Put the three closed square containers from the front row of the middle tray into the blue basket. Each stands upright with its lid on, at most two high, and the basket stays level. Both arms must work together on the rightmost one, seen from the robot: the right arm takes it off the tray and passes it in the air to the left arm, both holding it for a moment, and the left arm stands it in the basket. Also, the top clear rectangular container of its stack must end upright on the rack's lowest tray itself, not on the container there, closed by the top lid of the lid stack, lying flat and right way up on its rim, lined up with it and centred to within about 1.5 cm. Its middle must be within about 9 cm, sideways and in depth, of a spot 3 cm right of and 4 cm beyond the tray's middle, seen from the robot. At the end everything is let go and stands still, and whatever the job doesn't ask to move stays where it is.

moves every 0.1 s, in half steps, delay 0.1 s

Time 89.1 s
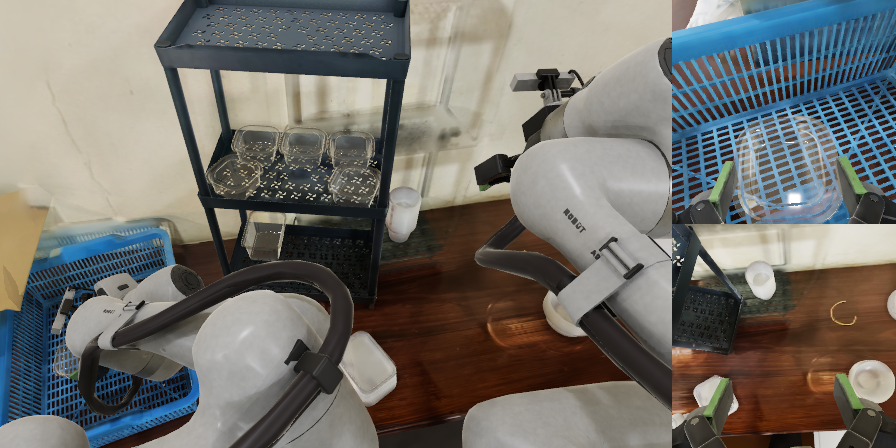C549 R570630385490587548599503516090e582588234 L375720353424565492490500600088e492612293

L496492509503504505490
L499492506
L500494502
L502496502
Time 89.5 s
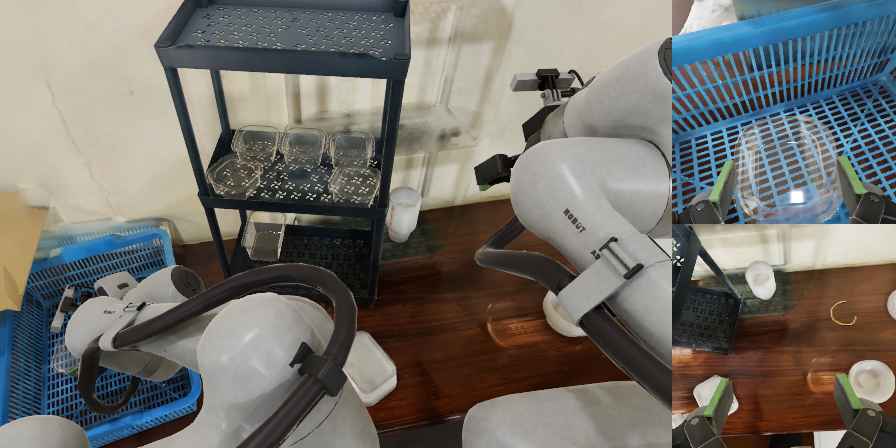C549 R570630385490587548599503516090e582588234 L375719355423564494492499600088e492613293

hold
hold
hold
hold
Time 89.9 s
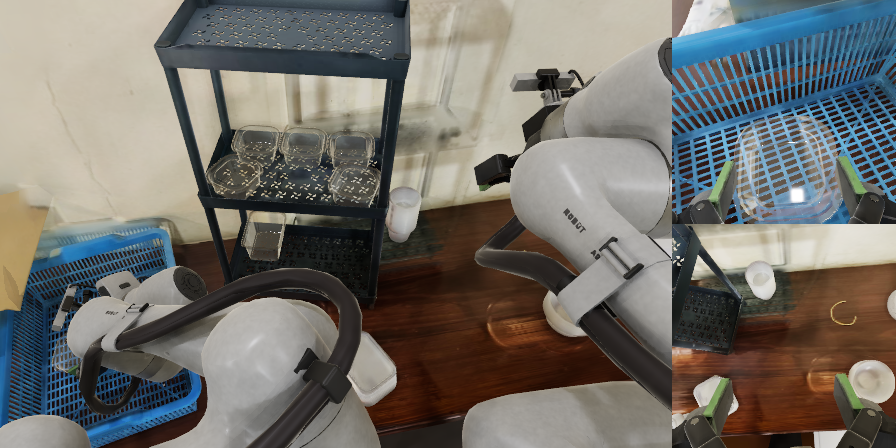C549 R570630385490587548599503516090e582588234 L375719355422563495493498600088e493614292

hold
L502508498
L504516499
L506524499
L506528501
L502522502
L497516505
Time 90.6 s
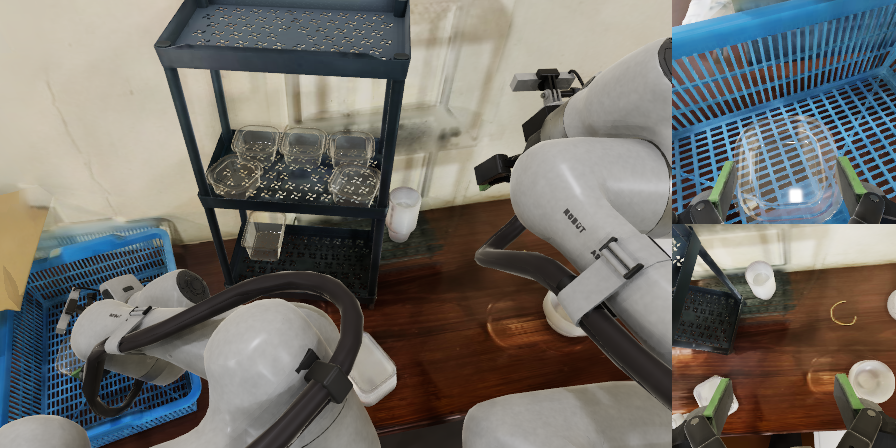C549 R570630385490587548599503516090e582588234 L376721354423563495493500600088e493615292

L497510505502498498514
L497508505
L499508506
L499508504
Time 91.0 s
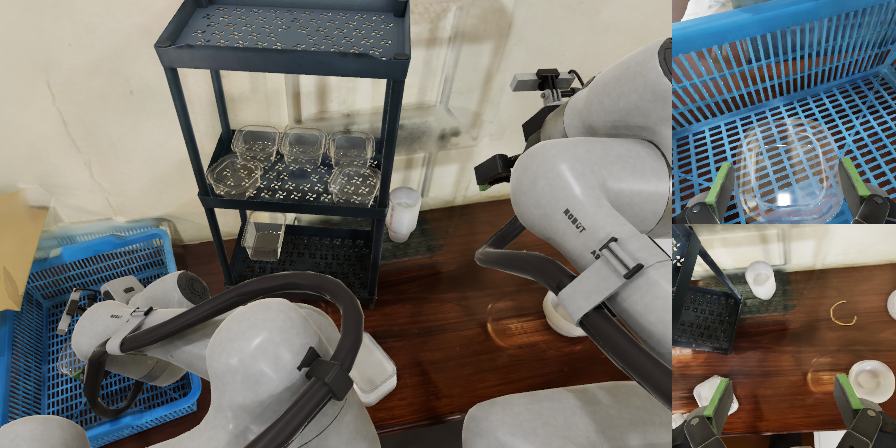C549 R570630385490587548599503516090e582588234 L376722355422563495494500600091e494615292

L499508504
L502506502
L502504500
hold
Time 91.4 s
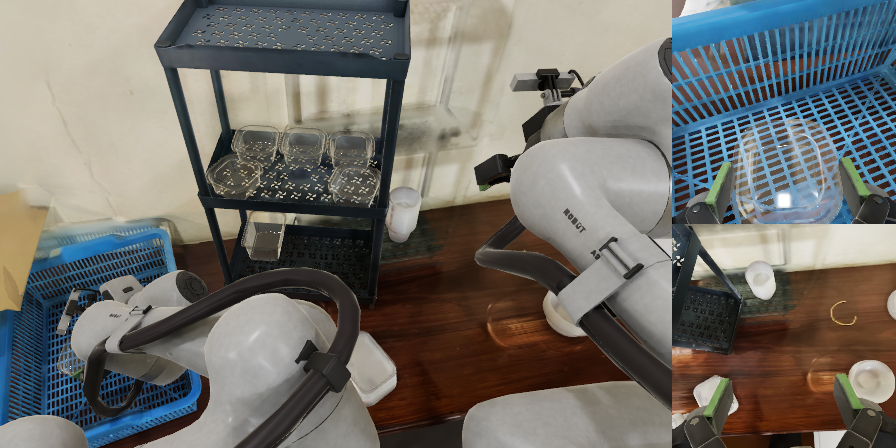C549 R570630385490587548599503516090e582588234 L375722355423563495493499600091e493616294

hold
hold
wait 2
L502480498
L502460498
